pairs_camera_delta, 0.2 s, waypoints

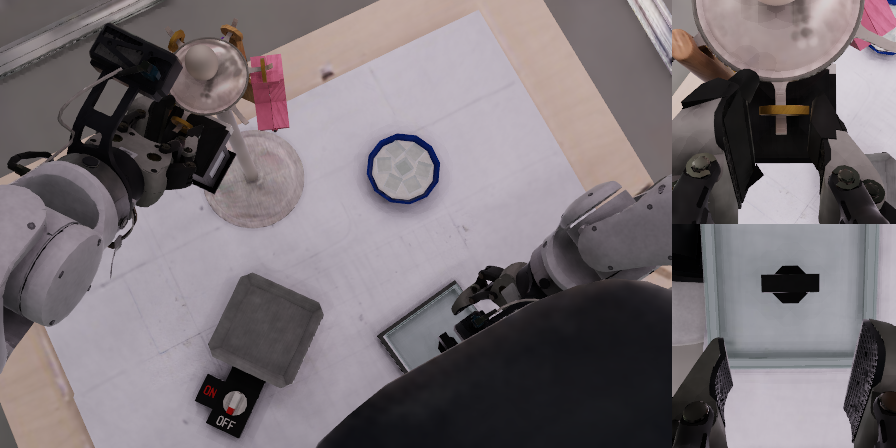R 182 131 1027, -46 49 73, -58 -80 17, 61. L -153 -93 784, 31 -47 83, 90 43 -9, 23. Camera 1134, 0 -21 -98

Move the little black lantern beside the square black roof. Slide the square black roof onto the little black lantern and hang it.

R: position x=+0 y=+0 z=+0 rotation rx=+0.0 ry=+0.0 rz=-0.1 grip=-1 | L: position x=-2 y=+0 z=+2 rotation rx=+0.1 ry=-0.2 rz=-0.2 grip=-14
